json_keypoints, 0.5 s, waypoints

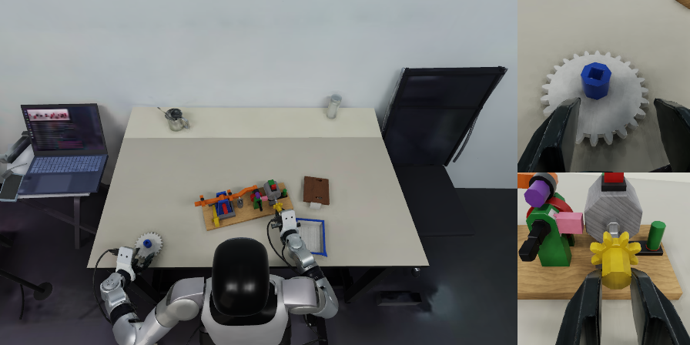R 346 -121 63, 93 25 -28, 26 -96 0, 17. L 195 349 40, 83 -30 -47, -32 -95 4, 51. Camera -180 -18 1068, 57 -2 -82, 0 -100 2
{"right": {"points": [234.4, -151.5, 96.6, 340.7, -103.2, 63.2, 350.5, -139.2, 63.3]}, "left": {"points": [94.9, 384.3, 96.6, 183.6, 315.1, 41.6, 206.0, 382.5, 38.9]}}

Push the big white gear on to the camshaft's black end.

{"right": {"points": [234.1, -151.7, 96.2, 342.6, -111.7, 62.7, 347.9, -131.0, 62.7]}, "left": {"points": [93.5, 394.2, 95.6, 182.1, 327.6, 37.0, 204.3, 396.5, 37.1]}}
